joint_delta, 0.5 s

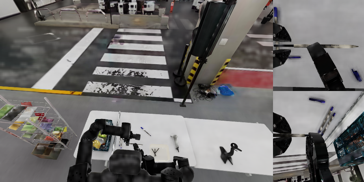R joints -40 -42 101 -114 10 49 -28, 378 -23 108, 78 45 -44, 50 -2 87, 8. L joints -89 15 -115 -93 58 62 -19, 395 48 112, 0 0 -100, -100 4 0, 17. Camera -56 -59 1377, 70 3 -72, 5 -100 1

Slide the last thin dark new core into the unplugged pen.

R496415504489499426486492 L465576472433486479490508
